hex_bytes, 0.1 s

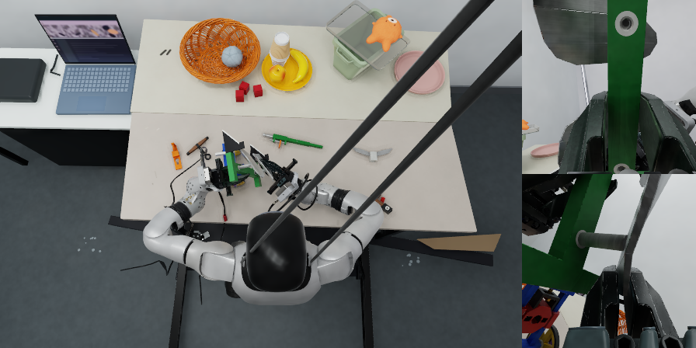R 11 851 311, -79 -42 44, 61 -63 49, 4. L -36 804 271, 82 -56 8, 17 11 -98, 20. Camera 1046, 1 95 31, 100 -1 0

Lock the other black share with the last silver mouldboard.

8007F9809803807806C337FC8088017F67FF7FAFFF
